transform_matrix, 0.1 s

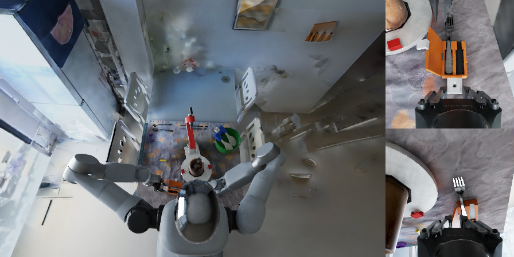R 245 51 62, 18 67 -72, -95 30 4, 16. L 235 195 18, -5 -40 -91, -99 13 -1, 30. Camera -87 26 1425, 50 -1 -87, 3 -100 2
right matrix: -0.250 -0.951 0.180 0.245 -0.681 0.305 0.666 0.051 -0.688 0.043 -0.724 0.062; gripper: 0.016
left matrix: -0.117 -0.992 -0.046 0.235 -0.906 0.126 -0.403 0.195 0.406 -0.005 -0.914 0.018; gripper: 0.030

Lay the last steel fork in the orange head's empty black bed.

right matrix: -0.385 -0.892 0.237 0.256 -0.650 0.444 0.617 0.047 -0.655 0.083 -0.751 0.080
left matrix: -0.118 -0.992 -0.046 0.235 -0.907 0.127 -0.402 0.195 0.404 -0.005 -0.915 0.018; gripper: 0.000
